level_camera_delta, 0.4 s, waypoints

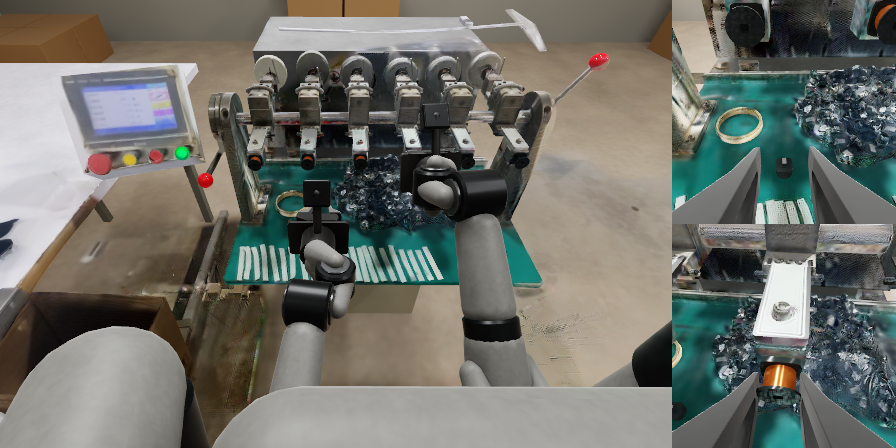R 153 376 533, -7 43 90, 100 0 8, 25. L -29 438 463, 0 21 98, 100 0 0, 30. Base. Camera 609, 0 71 70, 100 0 0

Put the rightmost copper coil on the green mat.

R503495456501494500495 L500500500500500500499 B500500500
